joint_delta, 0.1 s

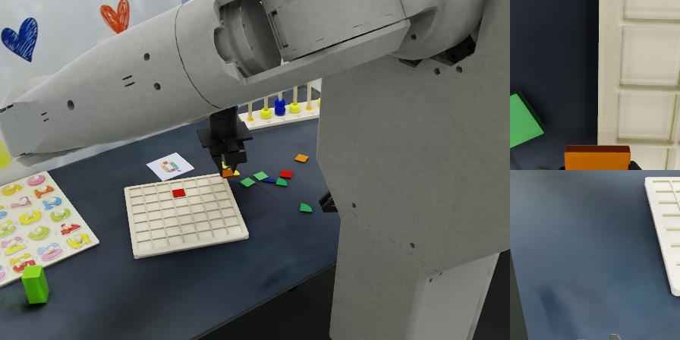R joints 41 -39 26 129 -1 -4 23, 190 -5 118, 38 86 -33, 91 -41 -1, 10. L joints 58 32 -92 -94 -45 -43 66, 474 6 42, -2 -2 -100, 40 92 -2, 24. Camera -370 612 779, 63 -51 -58, -63 -78 0

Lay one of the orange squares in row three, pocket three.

R500500500500500500500501 L510547503479481477483496
